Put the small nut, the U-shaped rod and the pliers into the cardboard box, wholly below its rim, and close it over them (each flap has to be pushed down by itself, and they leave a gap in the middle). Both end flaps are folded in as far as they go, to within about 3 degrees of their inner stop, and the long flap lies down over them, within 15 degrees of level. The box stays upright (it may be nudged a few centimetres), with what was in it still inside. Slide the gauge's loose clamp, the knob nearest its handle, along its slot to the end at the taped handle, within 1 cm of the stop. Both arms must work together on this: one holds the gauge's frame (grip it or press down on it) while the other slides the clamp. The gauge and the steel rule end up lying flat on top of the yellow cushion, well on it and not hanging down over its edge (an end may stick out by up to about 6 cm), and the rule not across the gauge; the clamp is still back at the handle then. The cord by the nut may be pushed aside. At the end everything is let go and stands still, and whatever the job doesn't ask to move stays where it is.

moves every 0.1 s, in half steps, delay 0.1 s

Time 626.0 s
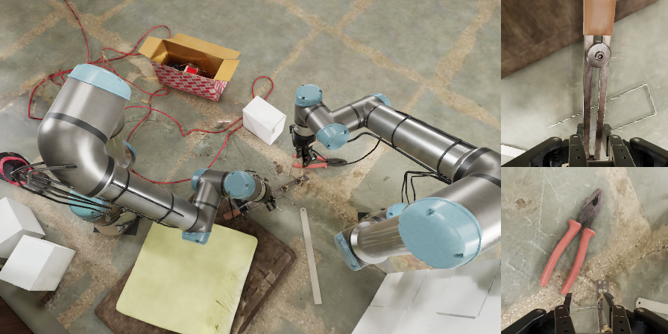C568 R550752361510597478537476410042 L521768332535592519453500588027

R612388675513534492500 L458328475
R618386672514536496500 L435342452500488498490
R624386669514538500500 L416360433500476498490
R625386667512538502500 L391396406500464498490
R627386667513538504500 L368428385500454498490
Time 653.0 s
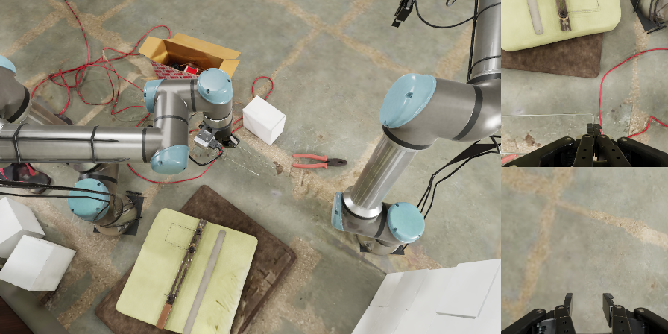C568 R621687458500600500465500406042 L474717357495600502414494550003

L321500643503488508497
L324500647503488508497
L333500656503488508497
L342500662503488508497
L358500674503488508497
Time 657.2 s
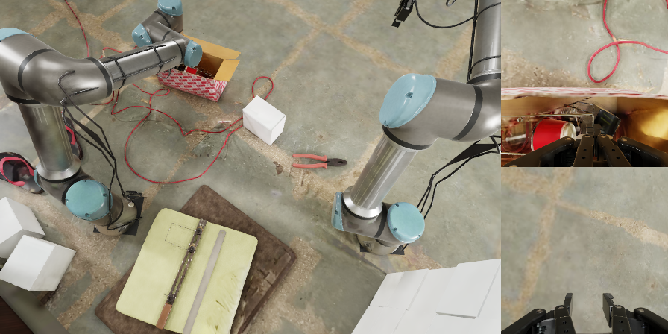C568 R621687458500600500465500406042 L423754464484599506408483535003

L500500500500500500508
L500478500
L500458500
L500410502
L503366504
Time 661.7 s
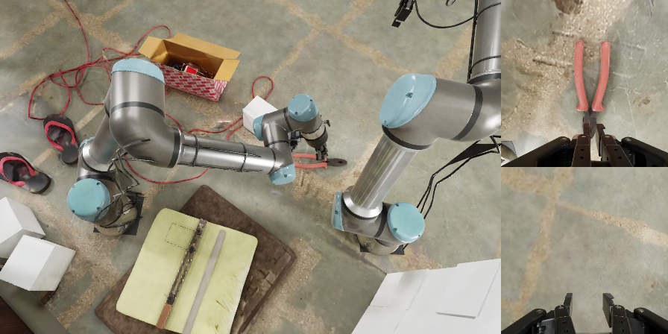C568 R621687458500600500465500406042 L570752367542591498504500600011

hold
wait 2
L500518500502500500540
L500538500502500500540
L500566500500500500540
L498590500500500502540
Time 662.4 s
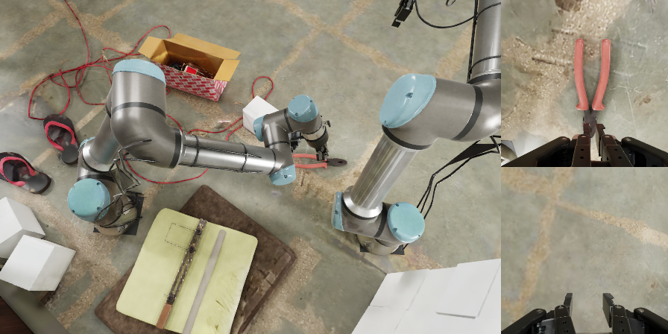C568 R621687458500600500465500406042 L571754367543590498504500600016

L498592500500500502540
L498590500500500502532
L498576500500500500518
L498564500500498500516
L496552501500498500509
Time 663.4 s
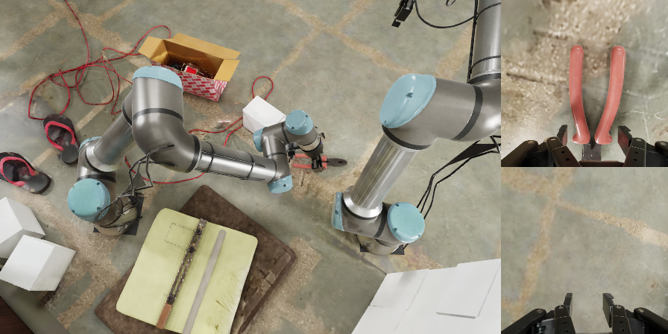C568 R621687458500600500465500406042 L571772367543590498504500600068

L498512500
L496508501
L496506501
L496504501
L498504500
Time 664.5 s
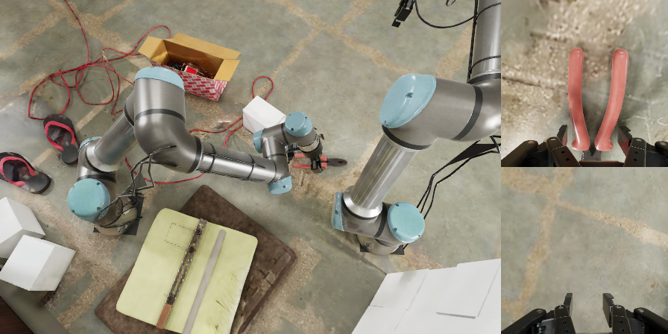C568 R621687458500600500465500406042 L570774367542591499503500600068

L500500500500502500460
L500500500500502500460
hold
L500498502500500500460
L500498502500500500460
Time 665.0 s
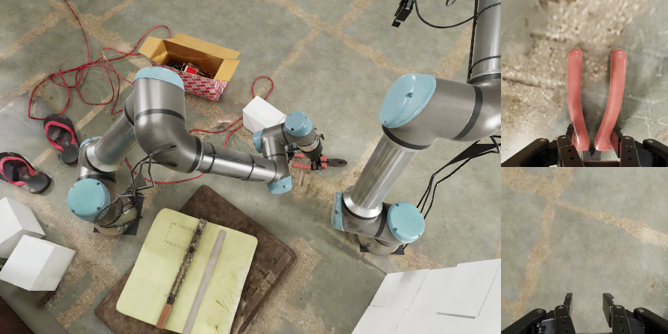C568 R621687458500600500465500406042 L570774367542591498504500600050

L500498502500500500460
L500498502500498500460
hold
hold
L494482497
L485464494
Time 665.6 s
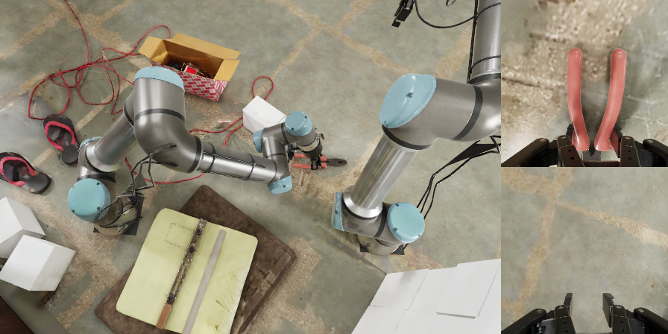C568 R621687458500600500465500406042 L570774367542591498504500600050

L466422488
L449384483
L427350485
L412328490
L394328506498490500490
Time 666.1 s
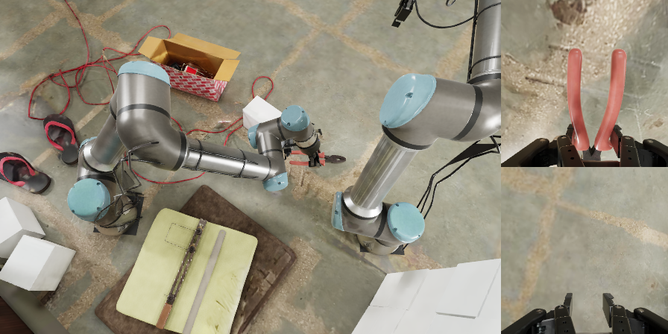C568 R621687458500600500465500406042 L565761366542591499503500600050

L380336522496480501490
L373360545490452501490
L369382562486428502490
L366408583482408502490
L362428599480396505490
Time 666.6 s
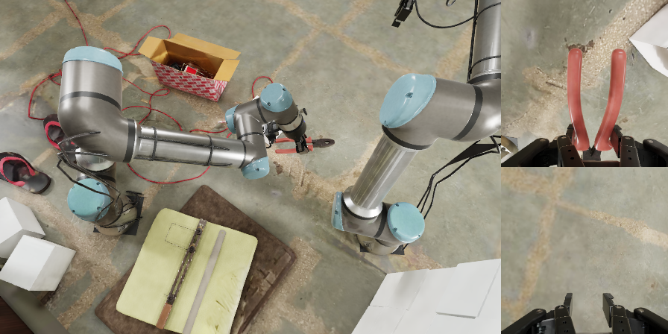C568 R621687458500600500465500406042 L548738370541591503486503599050

L358444612478388505490
L355452622478386505490
L353458627478384503490
L352460629478384503490
L350462629478384503490
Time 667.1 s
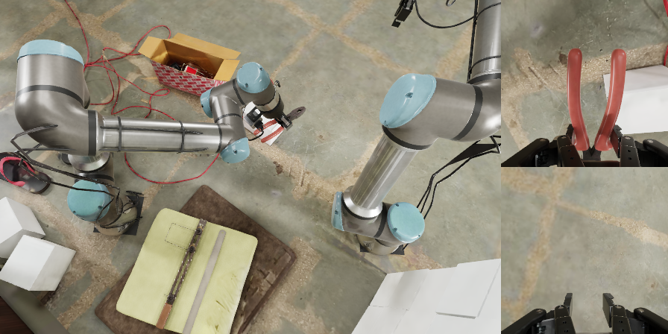C568 R621687458500600500465500406042 L527729387534593514434512575050

L350464629478384505490
L350464629478384505490
L352462629478384505490
L352460629478384503490
L352460629478384503490
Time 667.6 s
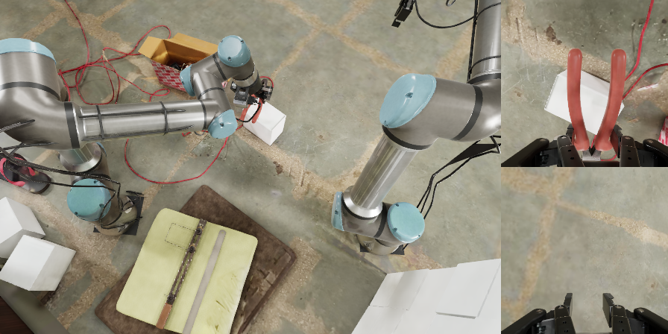C568 R621687458500600500465500406042 L504724407520596520404516522050

L350462627478384503490
L350464627478384505490
L343466626478388505490
L339472626478392505490
L331476627480400505490
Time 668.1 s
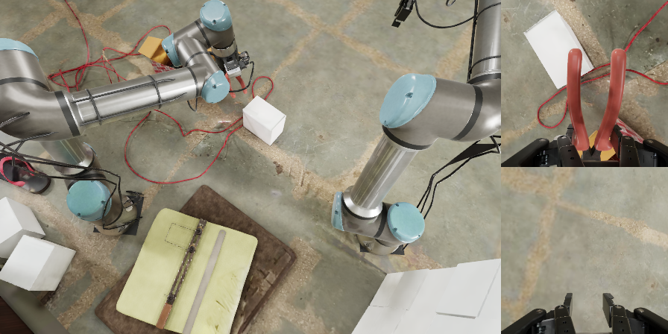C568 R621687458500600500465500406042 L482719426506598517409513461050

L325478628482406502490
L321482627482412502490
L319484625484414502490
L332494613484420502490
L346504601486426502490
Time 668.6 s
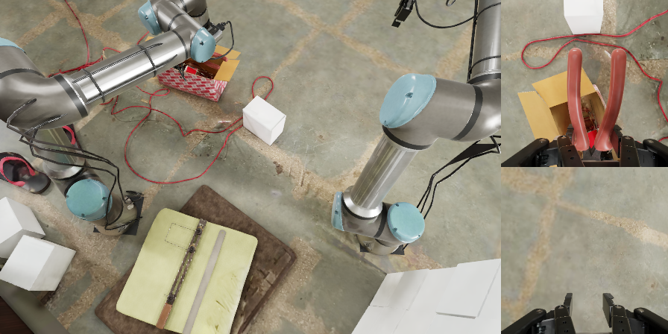C568 R621687458500600500465500406042 L456716446498600509438506422050

L378532581488442502490
L404558563492458501490
L435590541494474501490
L459616526496486501490
L478634513498492500490
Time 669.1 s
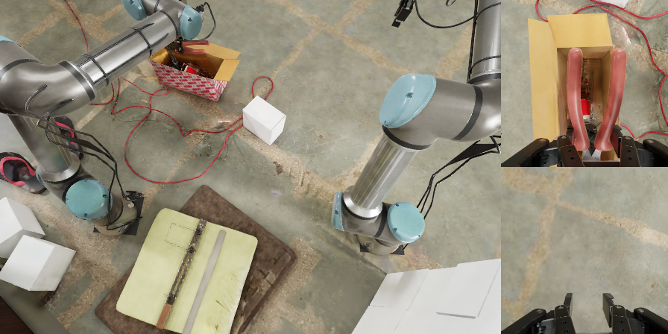C568 R621687458500600500465500406042 L438721458496600503463501407050

L489644506
L494632501
L498616498
L498590498
L500568498
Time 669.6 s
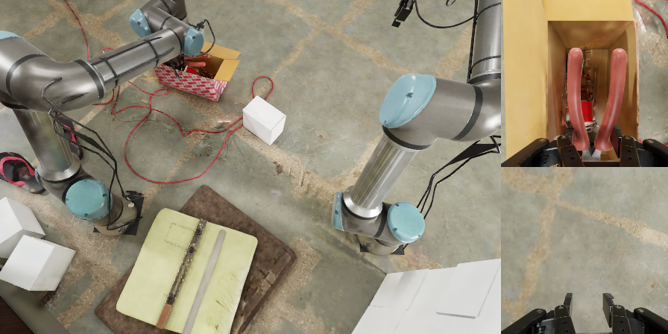C568 R621687458500600500465500406042 L436740459495600502465500406050

L500546498
L500528498
L500516498
L500510498
L500506498
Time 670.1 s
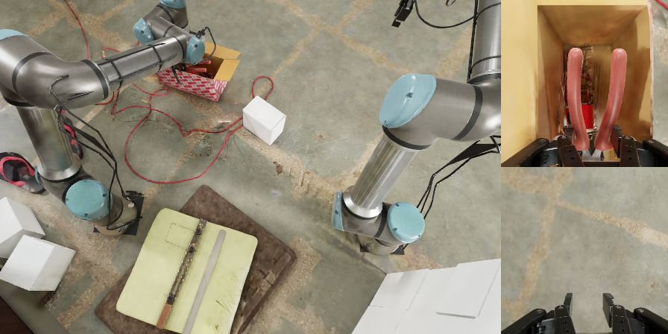C568 R621687458500600500465500406042 L436747459495600502465500406050

L500504498
hold
hold
hold
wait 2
R479504497502500502460 L500498500500500500514
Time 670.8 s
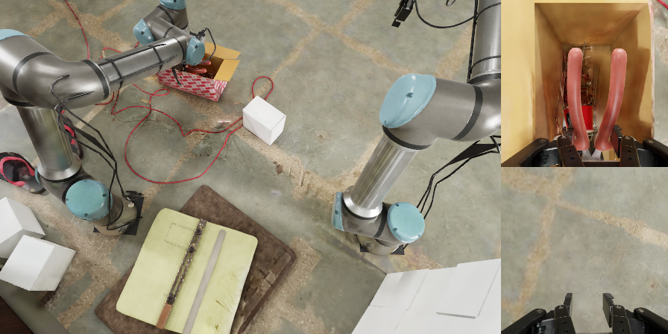C568 R621687458500600500465500406042 L436748459495600502465500406050

R461510495503500506460 L500498500500500500509
R418522487506500513460 L500498500500500500509
R378530480509500519490 L500498502500500500509
R339542473510500527471 L500480502500500500509
R312550469512500531485 L500462502
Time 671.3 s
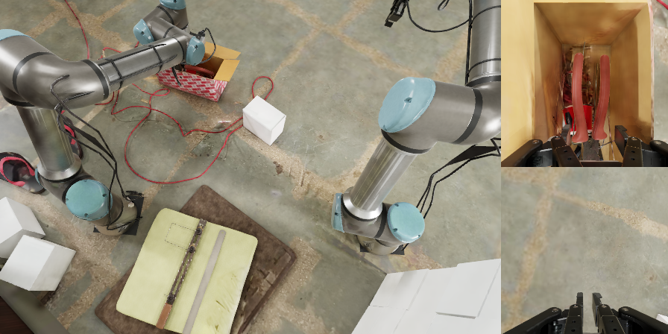C568 R612690457495600502465500406008 L436747459495600502465500406059

R296554465513500535500 L500422502
R287556464513500537500 L500386500
R283558462513500537500 L487372506
R281558461513500537500 L475368509500500498500
R281558461513500537500 L446392519494500483500
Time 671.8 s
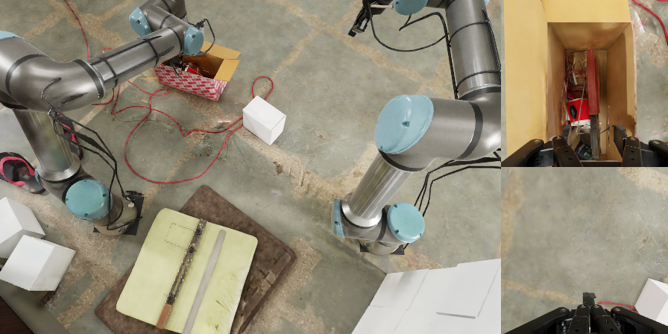C568 R582698452478597508465500406001 L436736459495600502465500406058

R279558459515500538500 L423414528488500467500
R279558459515500538500 L385444544481500450500
R279556459515500538500 L354464556478500438500
R279556459513500539500 L329478567475500431500
R281556459513500537500 L314490573474500425500
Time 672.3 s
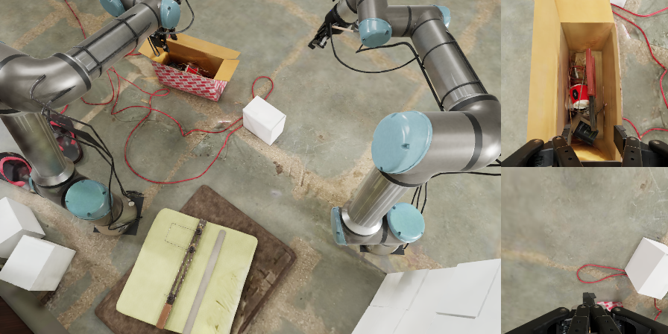C568 R549707447460590516465500406001 L423724464513599494465499406058

R281558459513500537500 L306492576474500423500
R281560459513500537500 L304494577474498423500
R289560460513498537500 L322500570476498427500
R297562461513498537500 L339506564477498432500
R326574469510498529500 L373526549483498446500
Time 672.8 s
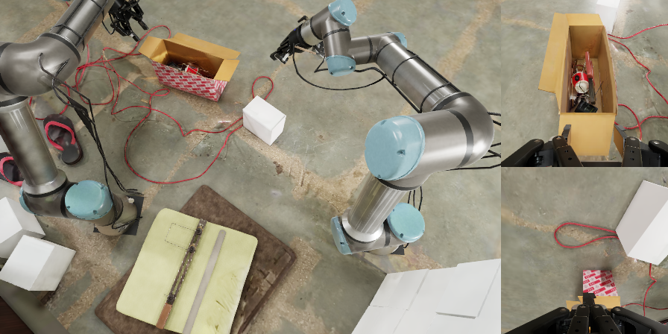C568 R516715442443579522465501406001 L395723475549585480464499407058

R353586475507500523500 L404546537486498459500
R395590484504500516500 L441562524492498473500
R426588490501500510500 L467570512496498484500
R455574494 L487564506497500492500
R471562498 L496556501
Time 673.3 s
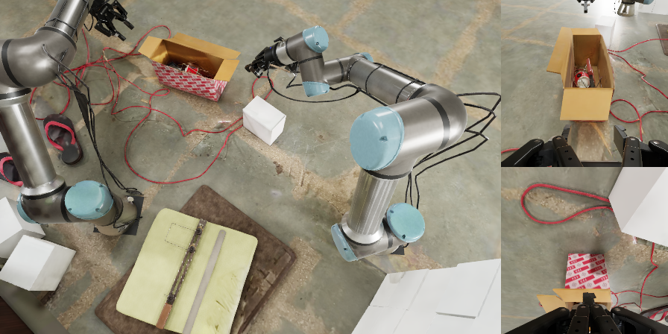C568 R496727439435571525465500406001 L382729480565572476465500406058

R484542498 L500542498
R492526499 L500528498
R496516499 L500518500
R498508498 L500512500
R498506498 L500508500
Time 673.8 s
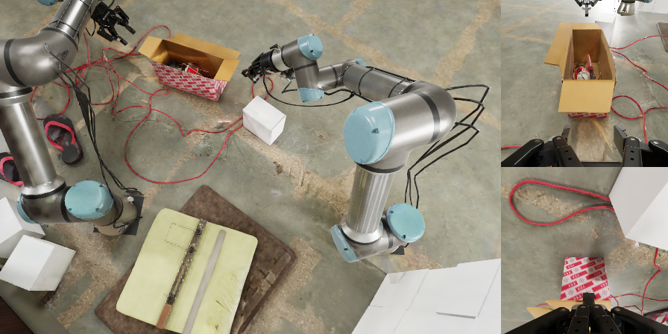C568 R494733439434571525465500406001 L382734480566571475465500406058

R498504498
hold
hold
hold
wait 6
R491512505 L514510496500500500460
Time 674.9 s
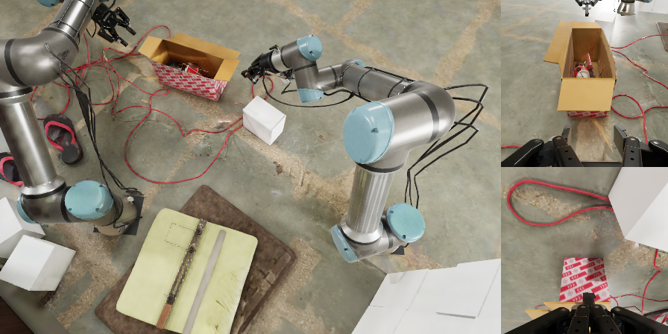C568 R493734439434571524465500406001 L382735480566571475465500406058

R479524511 L525522493500500500460
R464540517 L543540486500500500460
R451550523 L554554481
R443558524 L560562478500500500460
R441562524 L561564476500500500466
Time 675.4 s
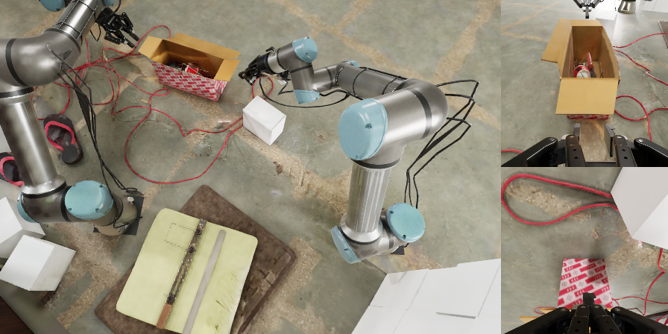C568 R490738440434571524465499406001 L386739479566571475465500406027

R450544521 L550540481500500500480
R460524515 L536514485500500500482
R471488512 L525478489500500500489
R479460509 L517450492
R475438511 L521432491
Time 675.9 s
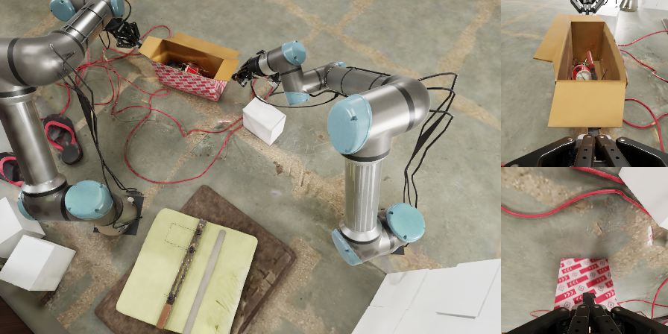C568 R483743443434571524465499406001 L392744476566571475465500406000

R469426512 L527420488
R456420518 L539416487
R446422521 L548416483
R431436525 L562424478
R421450531 L573434472
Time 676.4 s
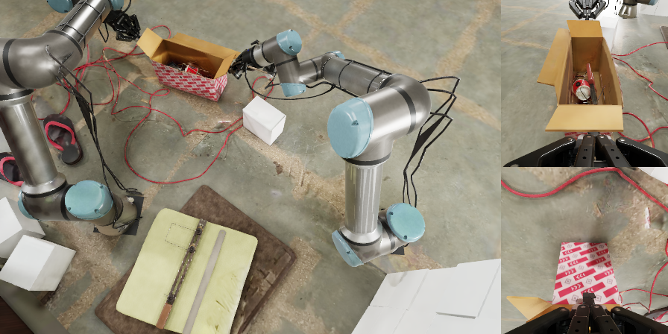C568 R478734445434571524465499406001 L397732475566571475465500406000

R415474531 L585454469
R412492534 L592474463
R419508531 L592494463
R425518528 L592510463
R438524522 L582524467
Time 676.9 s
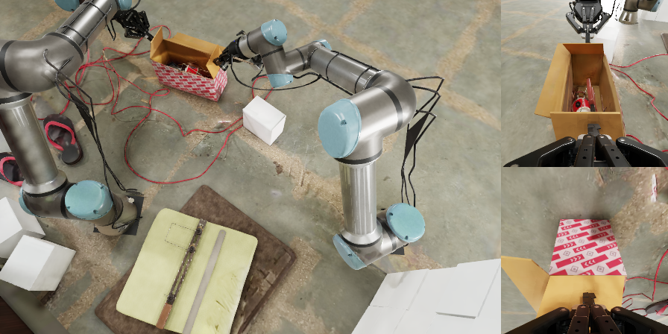C568 R465730449434571524465500406001 L409726470566571475465500406000

R450526519 L575532470
R465526513 L561536476
R477524509 L550536481
R485520506 L536534485
R493518505 L525530489
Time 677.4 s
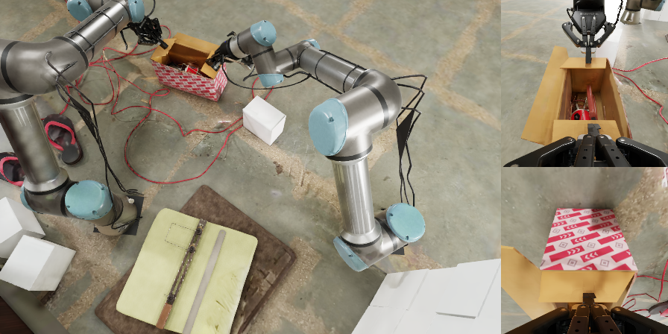C568 R458734452434571524465499406001 L420730466566571475465500406000

R494514503 L515526492
R498512502 L509522495
R498508502 L506520497
R498506502 L504518497
R500506500 L502514498
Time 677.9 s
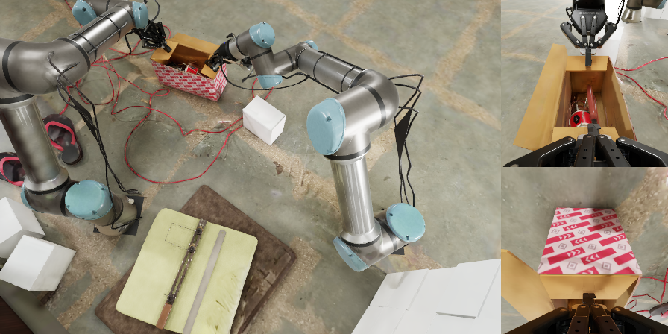C568 R458735452434571525465500406001 L422734465566571475465500406000

R500506500 L502510498
R500506500 L502508498
R500506500 L502508498
R500506500 L502508498
R500506500 L500506498
R500506500 L500506498
R500506500 L500506498
R500506500 L500506498
R500506500 L500506498
R500506500 L500506498
R500506500 L500506498
R500506500 L500506498
R514492500 L488490502500500500540
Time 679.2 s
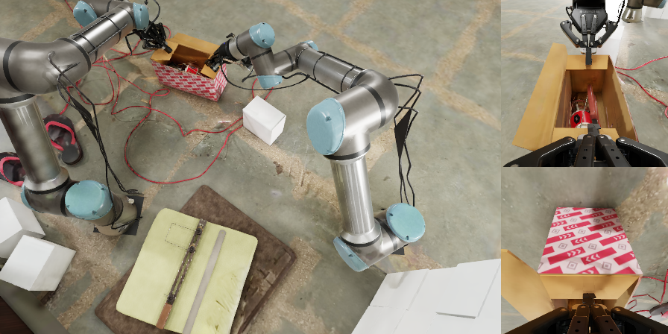C568 R458735452434571525465500406001 L422734466566571475465500406000

R526476499 L474472503500500500540
R557454501 L443432512500500500540
R583430503 L414394520500500500540
R613434513 L398366524500500500540
R634448520 L388354525500500500540
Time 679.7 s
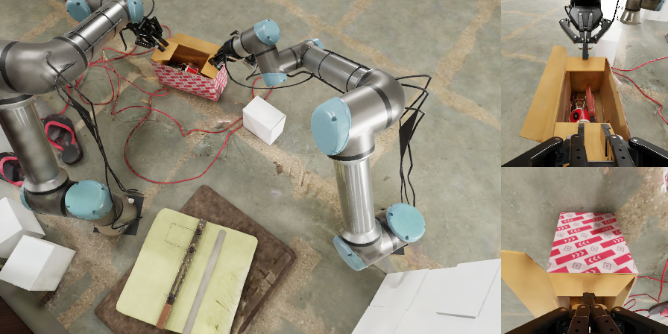C568 R463732452434571524465499406001 L417728467566571475465500406031

R660474531 L400368521502500500540
R679492539 L412386518502500500540
R673508541 L433414513502500500540
R661516541 L451436509500500500529
R618532539 L469462506500500500515
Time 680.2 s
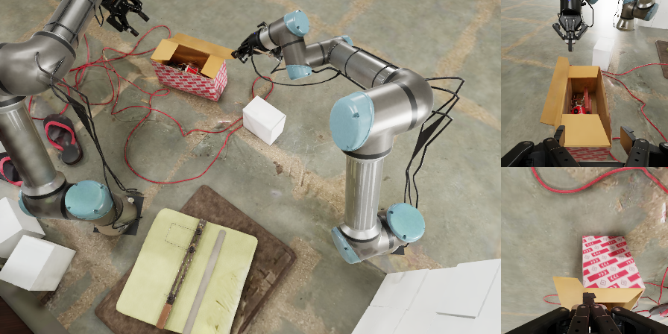C568 R486728457434571524465499406001 L403710470566571475465500406076

R582546537 L480478505500500500508
R535564536 L488488502
R499580536 L494494501
R469588536 L496498501
R448586537
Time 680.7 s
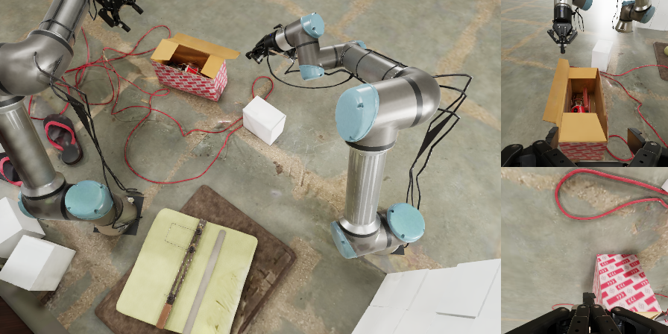C568 R497736462434571524465499406001 L400706470566571475465500406088

R438580535
R434576533
R447548523
R460524515
R475482507
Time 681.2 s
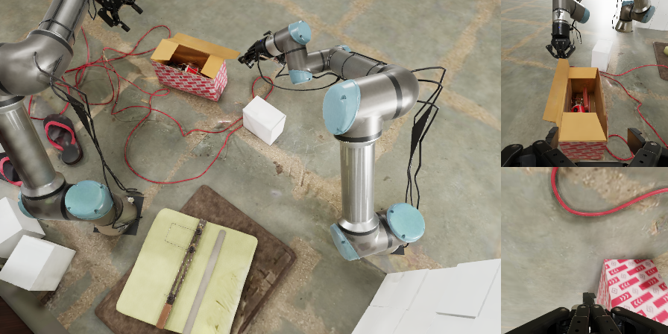C568 R489747467434571524465499406001 L399706470566571475465500406088

R486450500
R490428489
R491410479
R486406468
R480406456
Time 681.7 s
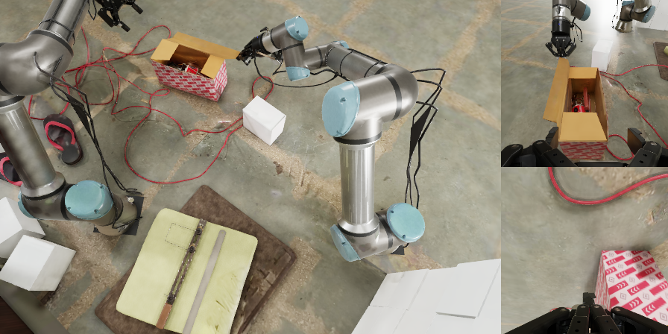C568 R486741466434571524465499406001 L399706471566571475465500406088

R463416448
R450426442
R431448451
R416468461
R412488473
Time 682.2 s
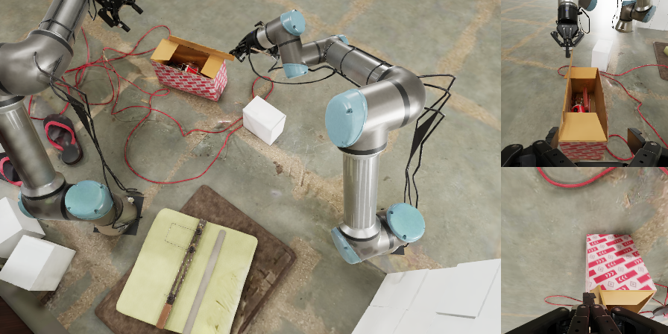C568 R480730459434571524465499406001 L399706470566571475465500406088

R413498485
R428516493
R445524497
R462528501
R476528501
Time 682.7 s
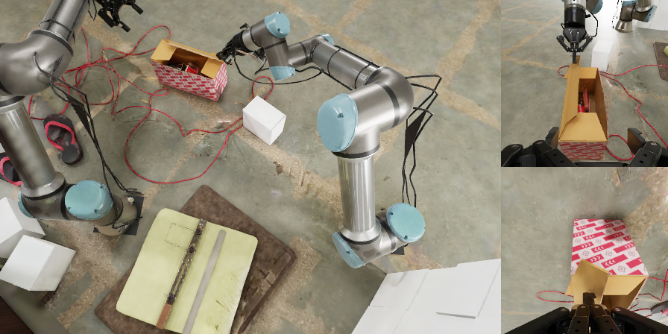C568 R469730456434571524465499406001 L399706470566571475465500406088

R484524502
R490520503
R494516503
R496512503
R498508502
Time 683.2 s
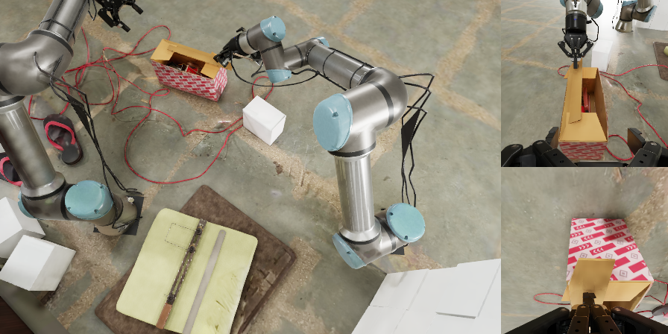C568 R466734456434571524465499406001 L399706470566571475465500406088

R498506502
hold
hold
hold
hold
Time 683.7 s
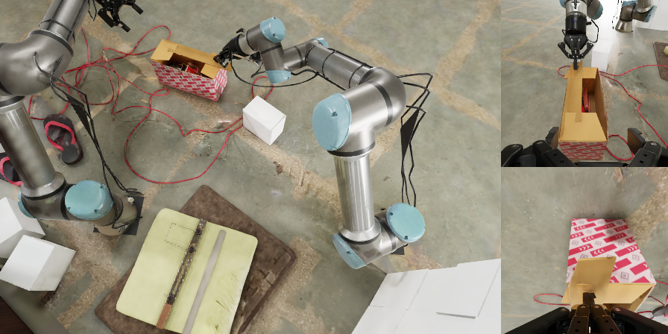C568 R466735457434571524465500406001 L399706470566571475465500406088

hold
R511484492500500500540
R522468485500500500540
R548428467500500500540
R573390454502500500540
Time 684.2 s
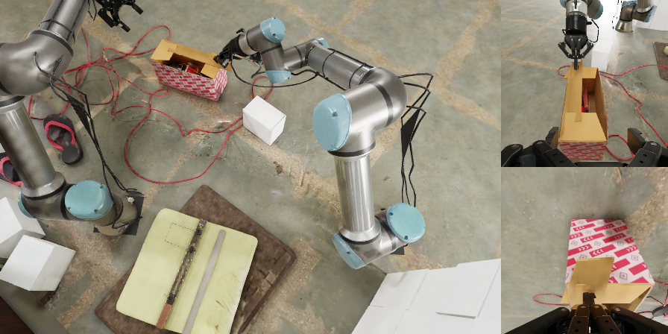C568 R467734456434571524465500406007 L399706470566571475465500406088

R588366446502500500540
R595356439502500500540
R586370446500500500540
R574388452500500500540
R557414462500500500538
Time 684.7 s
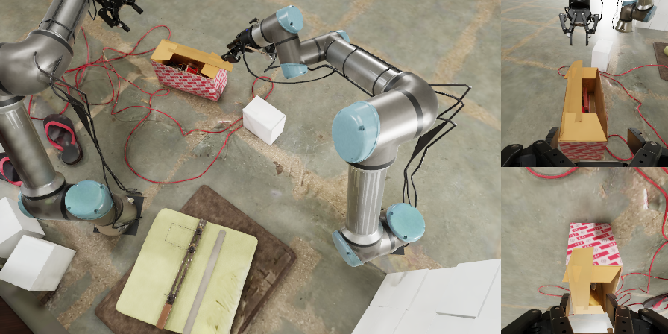C568 R478716449434571525465500406057 L399706470566571475465500406088

R543436472500500502524
R528458482500500502511
R517474490500500502508
R511484494
R508490497
